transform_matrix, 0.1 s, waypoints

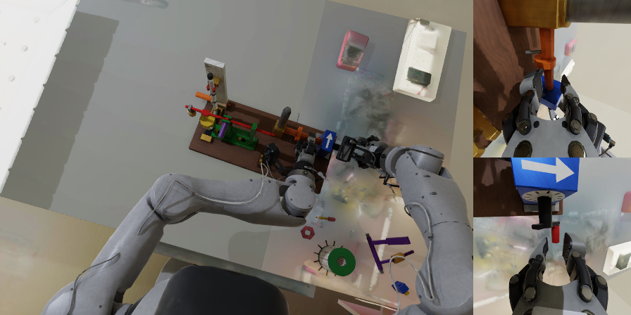R 567 -286 75, 32 41 -85, 94 -8 32, 28. L 551 -143 88, 88 -5 -47, 47 -3 88, 31. Camera 242 4 1031, 21 6 -98, 26 -97 0
right matrix: -0.060 0.944 0.325 0.567 0.909 -0.082 0.408 -0.286 0.412 0.320 -0.853 0.075; gripper: 0.028
left matrix: 0.061 0.470 0.880 0.551 0.998 -0.031 -0.052 -0.143 0.003 0.882 -0.471 0.088; gripper: 0.031

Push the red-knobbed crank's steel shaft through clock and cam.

right matrix: -0.058 0.943 0.329 0.564 0.909 -0.086 0.408 -0.291 0.413 0.322 -0.852 0.085; gripper: 0.045
left matrix: 0.074 0.479 0.874 0.546 0.997 -0.038 -0.063 -0.142 0.003 0.877 -0.481 0.090; gripper: 0.032
